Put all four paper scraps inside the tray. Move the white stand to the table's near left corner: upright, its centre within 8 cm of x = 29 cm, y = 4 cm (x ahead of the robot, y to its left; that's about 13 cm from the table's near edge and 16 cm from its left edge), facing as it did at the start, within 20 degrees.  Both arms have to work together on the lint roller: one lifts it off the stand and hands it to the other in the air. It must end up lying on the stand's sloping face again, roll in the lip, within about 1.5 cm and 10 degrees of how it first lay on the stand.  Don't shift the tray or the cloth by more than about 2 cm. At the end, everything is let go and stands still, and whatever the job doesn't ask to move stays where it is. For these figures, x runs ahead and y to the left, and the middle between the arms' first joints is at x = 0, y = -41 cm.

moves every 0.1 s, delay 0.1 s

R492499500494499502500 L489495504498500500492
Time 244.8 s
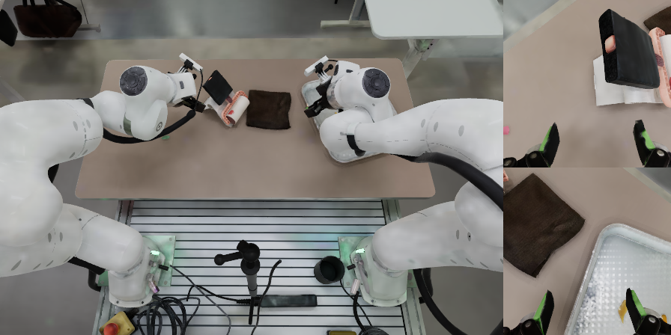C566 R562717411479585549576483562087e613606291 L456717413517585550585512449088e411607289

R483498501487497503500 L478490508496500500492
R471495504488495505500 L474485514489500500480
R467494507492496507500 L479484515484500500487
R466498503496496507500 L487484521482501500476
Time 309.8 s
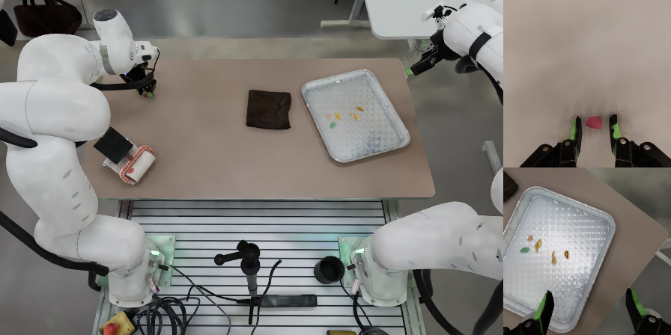C566 R632686422470590532573500568087e628608286 L406742437500600500594500465036e414619333

L500503500
L500503500
L500503500
L500504499
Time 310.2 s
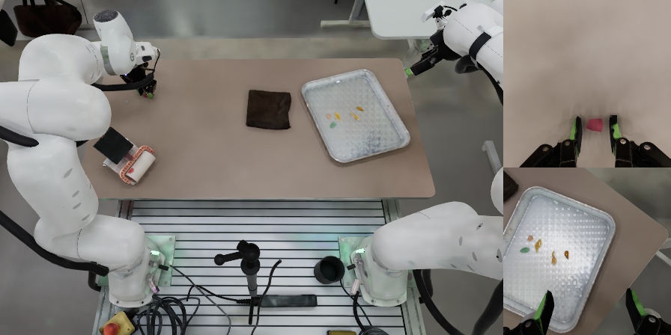C566 R632686422470590532573500568087e628608286 L406742437500600500594500465036e414620334

L500505499
L500500500
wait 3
L500500500500500500464
L500500500500500500464
L500500500500500500467
L500501499500500500476
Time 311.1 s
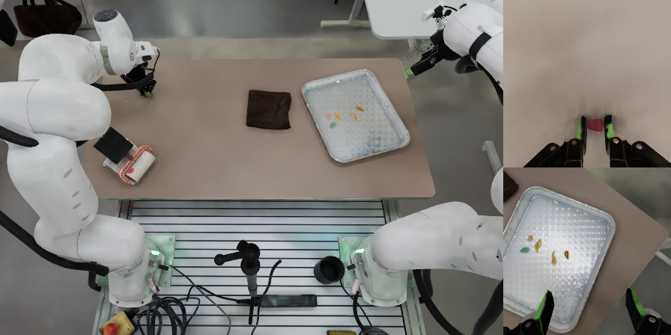C566 R632686422470590532573500568087e628608286 L405742437500600500594500465022e414620333

L501501499500500500480
L501501499500500500480
L501501499500500500480
hold
L511493497
L521485494
L530480492501501500490
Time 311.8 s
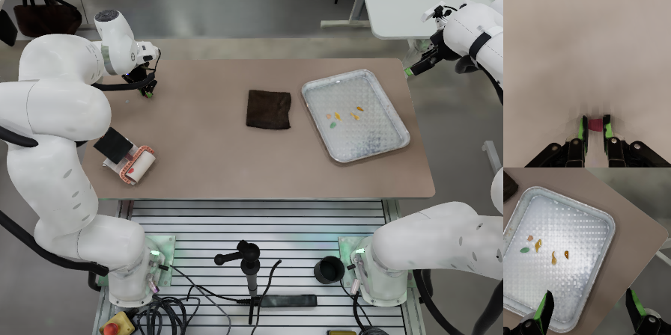C566 R632686422470590532573500568087e628608286 L408741437501600500594499465021e414619333

L529482491501502500490
L529489492501502499490
L531490493501502499490
L531489492502501500490
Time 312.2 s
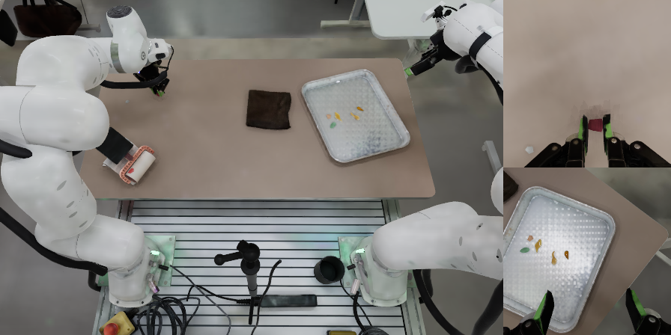C566 R632686422470590532573500568087e628608286 L422735434502600501592499462021e416616327

L532490491502501500490
L531492492502502500490
L531493493502502499490
L531493493502502499490
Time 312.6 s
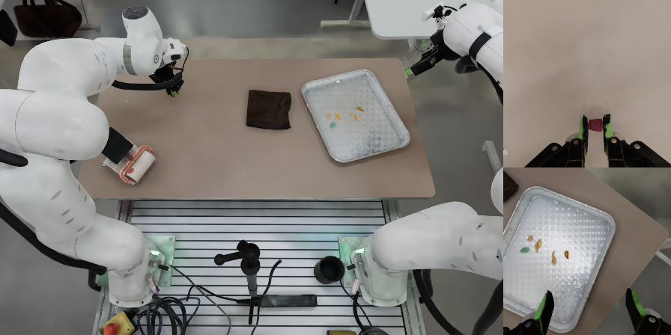C566 R632686422470590532573500568087e628608286 L436732431503600503591498459021e418614323

L532492492502502499490
L532493492
L533494492502501499490
L532495492502502499490
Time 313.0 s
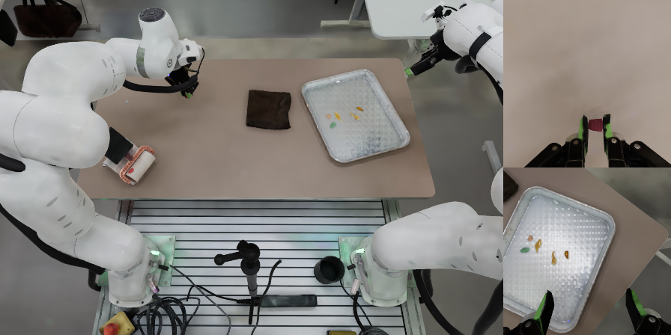C566 R632686422470590532573500568087e628608286 L450730427505600505590498456021e420613320

L532494492502502499490
L532494493502502500490
L532495493502502500490
L532496493502502500490
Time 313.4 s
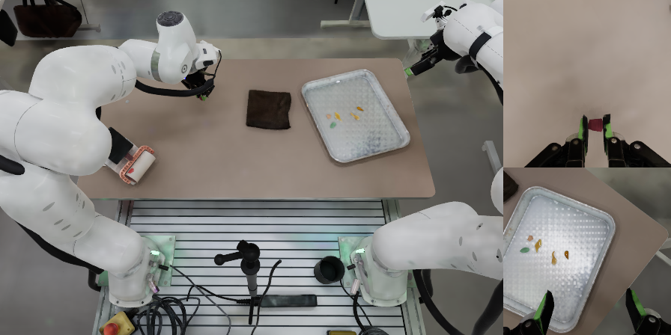C566 R632686422470590532573500568087e628608286 L464728424507600507588498453021e422613318

L532495494502502499490
L532495494503502499490
L532496494502502499490
L532498494502502499490
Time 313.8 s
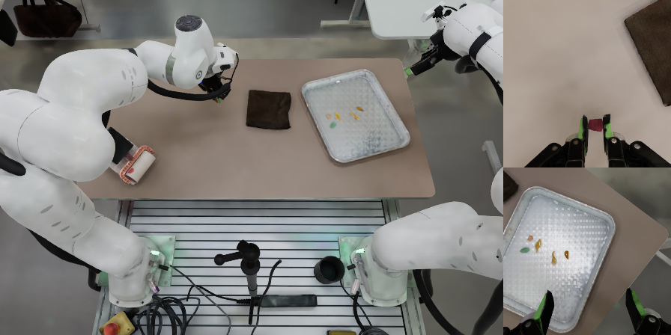C566 R632686422470590532573500568087e628608286 L478727420509599510586497449021e424613317

L533498495502502500490
L533497495502502500490
L533497494502501499490
L532497495502502499490
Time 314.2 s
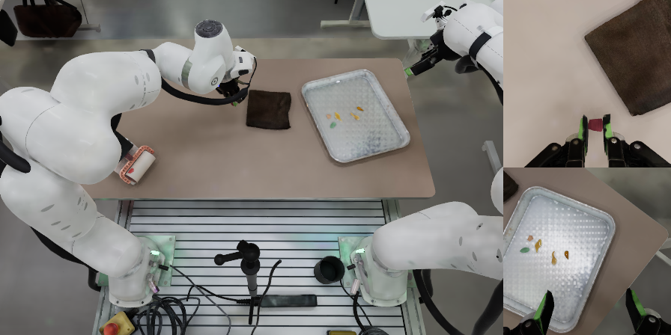C566 R632686422470590532573500568087e628608286 L493726417510599511584497446021e428614318

L533498494503502499490
L534498494502502500490
L533498494502502500490
L532498495502502499490
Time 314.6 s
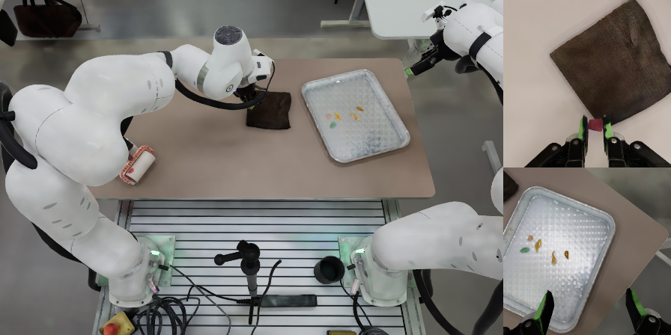C566 R632686422470590532573500568087e628608286 L507726414512598514582497443021e431615319

L533498495502502499490
L533499494502502499490
L534499495502502500490
L533499495503502499490
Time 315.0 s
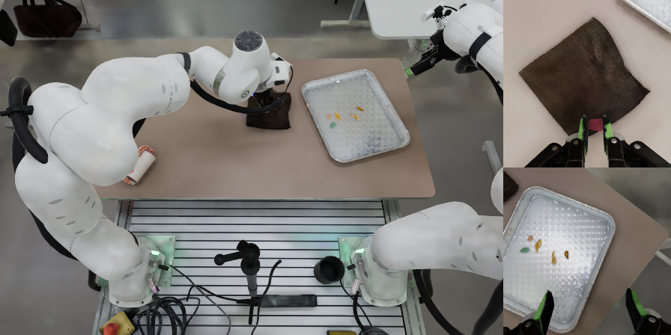C566 R632686422470590532573500568087e628608286 L521726410515598515580497440021e436617321

L533500495503501499490
L533500494502501499490
L534500494502502500490
L534500495502502500490
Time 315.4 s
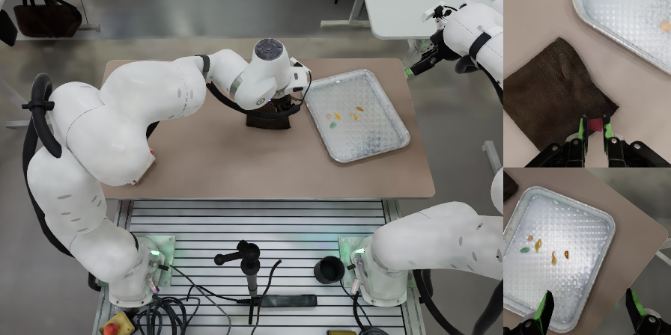C566 R632686422470590532573500568087e628608286 L535726407517597517578498438021e441620323

L533501495502502499490
L533501495502502499490
L533501494503502499490
L534502494503502499490
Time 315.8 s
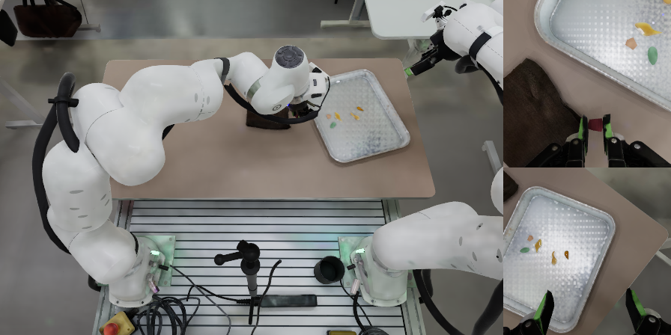C566 R632686422470590532573500568087e628608286 L549727404519596519576498435021e448625325

L534502494502502499490
L533503496502502499490
L533504495502502500490
L533505494502502500490
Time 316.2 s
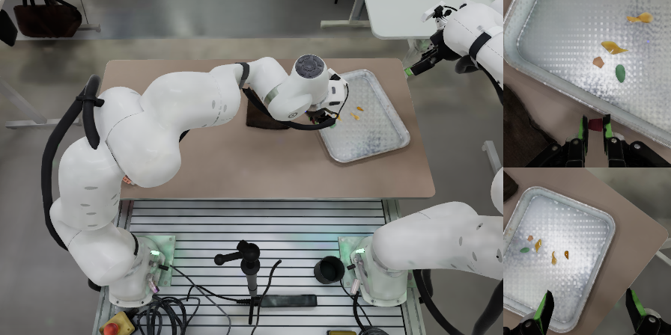C566 R632686422470590532573500568087e628608286 L564729400522595520573498432021e455630327

L533506494502502499490
L518503498
L515504499502500500490
L516503500
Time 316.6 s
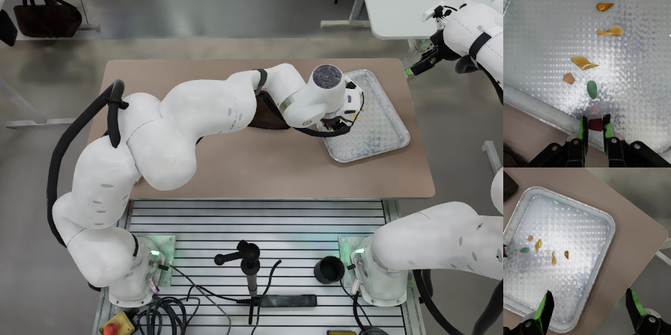C566 R632686422470590532573500568087e628608286 L574732397523595521571498430021e461636328

L521506496502501500490
L512504499
L505503502
L505504501
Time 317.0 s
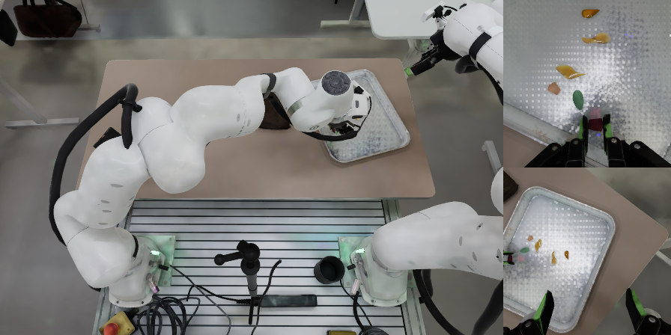C566 R632686422470590532573500568087e628608286 L580735396523595522570499429021e465640328

L507507499501500499490
L507505500
L504503501
L504503500501500500490
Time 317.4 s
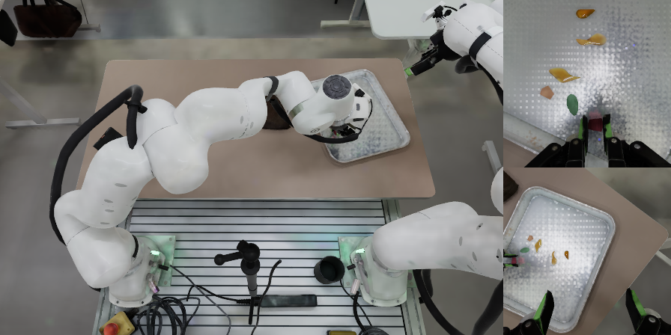C566 R632686422470590532573500568087e628608286 L582738395524594522570499429021e466642329

L506503500
L505503501
L503501502
L501498502
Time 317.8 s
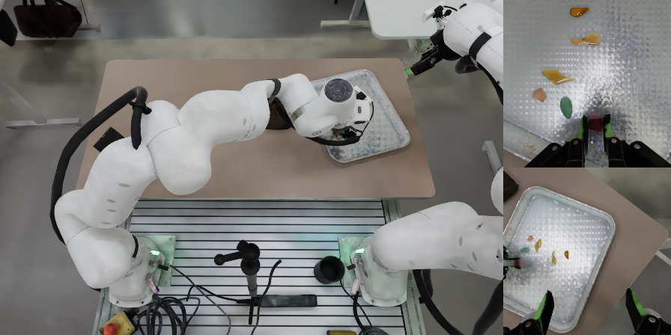C566 R632686422470590532573500568087e628608286 L584740394524594522570499428021e467644329

L500497502
L500497502
L500498502
L500498502
hold
